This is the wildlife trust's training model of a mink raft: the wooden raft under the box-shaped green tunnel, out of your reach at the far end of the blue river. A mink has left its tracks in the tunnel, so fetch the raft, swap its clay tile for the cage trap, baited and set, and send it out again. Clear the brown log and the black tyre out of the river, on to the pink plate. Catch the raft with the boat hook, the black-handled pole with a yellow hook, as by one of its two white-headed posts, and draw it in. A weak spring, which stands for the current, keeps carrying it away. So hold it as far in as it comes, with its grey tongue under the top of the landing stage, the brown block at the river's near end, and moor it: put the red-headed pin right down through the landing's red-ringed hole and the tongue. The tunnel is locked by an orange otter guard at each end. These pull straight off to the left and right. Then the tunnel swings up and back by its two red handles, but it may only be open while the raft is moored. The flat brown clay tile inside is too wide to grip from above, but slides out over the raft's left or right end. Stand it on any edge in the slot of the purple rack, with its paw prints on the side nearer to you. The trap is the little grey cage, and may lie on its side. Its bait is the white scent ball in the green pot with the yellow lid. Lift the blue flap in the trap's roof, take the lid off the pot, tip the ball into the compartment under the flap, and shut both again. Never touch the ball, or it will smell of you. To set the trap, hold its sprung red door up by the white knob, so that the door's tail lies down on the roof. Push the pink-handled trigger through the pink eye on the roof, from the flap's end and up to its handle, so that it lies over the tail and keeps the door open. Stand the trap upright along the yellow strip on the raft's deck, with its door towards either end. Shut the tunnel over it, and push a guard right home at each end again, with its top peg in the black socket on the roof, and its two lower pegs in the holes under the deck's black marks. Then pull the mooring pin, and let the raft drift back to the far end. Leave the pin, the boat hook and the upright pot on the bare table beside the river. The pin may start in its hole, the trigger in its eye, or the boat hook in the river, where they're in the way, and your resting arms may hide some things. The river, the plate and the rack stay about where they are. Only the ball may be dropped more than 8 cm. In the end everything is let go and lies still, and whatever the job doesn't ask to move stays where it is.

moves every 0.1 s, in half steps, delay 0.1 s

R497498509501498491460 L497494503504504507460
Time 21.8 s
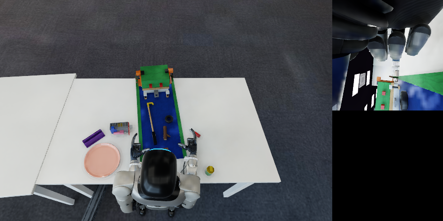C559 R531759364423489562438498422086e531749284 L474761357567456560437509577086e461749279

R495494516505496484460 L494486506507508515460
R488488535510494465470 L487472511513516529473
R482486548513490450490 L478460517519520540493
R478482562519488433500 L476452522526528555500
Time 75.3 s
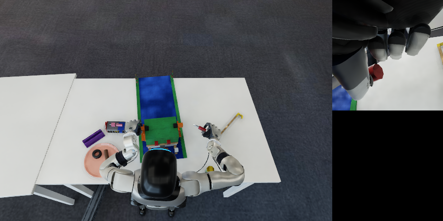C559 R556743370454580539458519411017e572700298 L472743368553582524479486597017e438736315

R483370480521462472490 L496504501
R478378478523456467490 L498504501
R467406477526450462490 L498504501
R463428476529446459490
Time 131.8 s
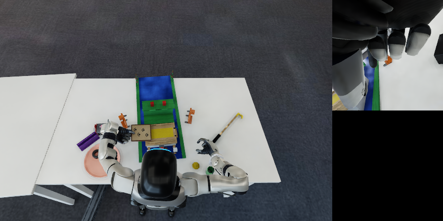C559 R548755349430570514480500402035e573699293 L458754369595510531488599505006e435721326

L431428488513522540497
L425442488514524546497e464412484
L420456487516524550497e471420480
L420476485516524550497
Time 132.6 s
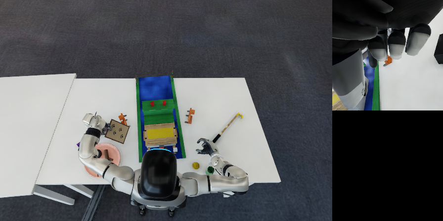C559 R548755349430570514480500402035e573699293 L429740365579561511440572535006e424701319

L411494499524526557497
L411492499524526557497
L410490499524524557497
L406488502527526559497
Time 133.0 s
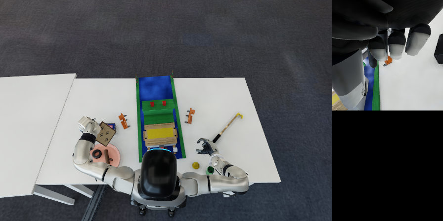C559 R548755349430570514480500402035e573699293 L414741363556583507427544553006e421699312

L403486504527526559497
L399486505526526557497
L401488504528526554497
L426508505520518538497
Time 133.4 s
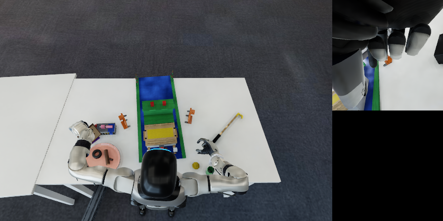C559 R548755349430570514480500402035e573699293 L398742362526596510429512570006e419698306

L454524506515508520497
L478516509511502509497
L482504502506498505497
L485492500504496505497
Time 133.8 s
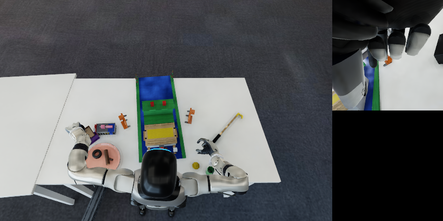C559 R548755349430570514480500402035e573699293 L394746363520597514433503574006e418699304

L485492498503496503497
L485490500503496503497
L487490500503496503497
L489490499503496503497
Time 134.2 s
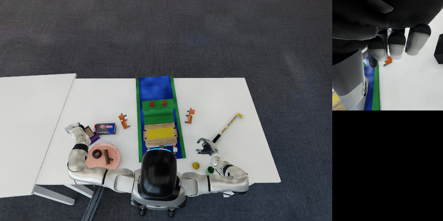C559 R548755349430570514480500402035e573699293 L393746363519597515432502574006e418699304

L491494499
L494494500
L496496499
hold
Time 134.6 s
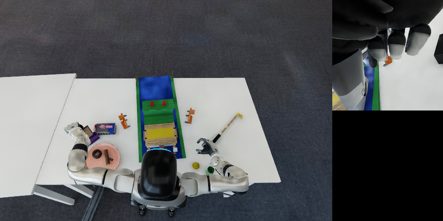C559 R548755349430570514480500402035e573699293 L393746363518597516432501573006e418699304

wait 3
L498502501
L498506501
L498514501
L501522502497500499497
L503530503
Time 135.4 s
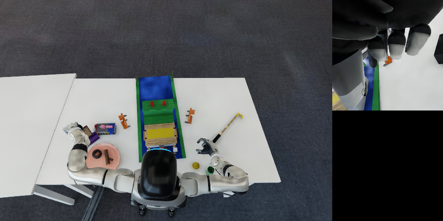C559 R548755349430570514480500402035e573699293 L392747363518597517431500573006e418700304

L503532501
L503530501
L504534499
L507532496
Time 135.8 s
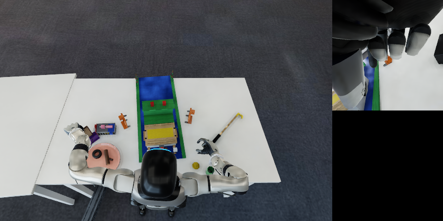C559 R548755349430570514480500402035e573699293 L391749364516597519431497572006e418702305

L511532494494502494497
L512532492491502492497
L512532492491502492497
L514532491492502494497
